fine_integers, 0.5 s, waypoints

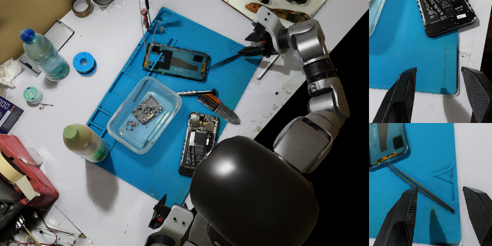R 233 -341 39, 65 35 -67, 23 -94 -25, 45. L 101 72 46, 36 -68 -64, -93 -28 -22, 45. Camera 80 65 895, 15 -17 -97, -74 -67 0
23289,-34113,3923,-26022,-1763,-10499,4498,10086,7177,4600,19982,-16453,11143,4495

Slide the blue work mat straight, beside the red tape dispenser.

23810,-34549,3752,-26257,-1834,-10350,4527,9278,6505,4007,19499,-16825,10881,4478
